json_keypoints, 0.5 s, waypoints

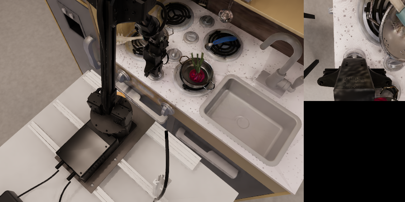R 217 46 6, 0 1 -100, 100 7 0, 10. Camera -101 -211 660, 32 27 -91, 65 -76 0
{"arm": {"points": [216.1, 44.7, 125.6, 201.5, 44.7, 5.6, 231.5, 46.8, 5.7]}}

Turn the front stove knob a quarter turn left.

{"arm": {"points": [214.6, 43.5, 137.8, 187.5, 42.0, 17.6, 243.3, 46.0, 18.0]}}
